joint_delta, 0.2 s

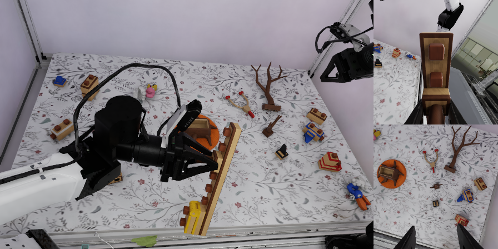R joints 25 100 126 -91 2 5, 337 -267 332, 42 13 -90, 28 -96 -1, 54. L joints -46 67 35 26 54 -24, 127 70 277, -17 -98 -6, -87 12 47, 30. Camera -122 206 699, 62 -18 -77, -10 -98 15

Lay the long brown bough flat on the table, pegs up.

R531478412611487537499 L504485489544519484488
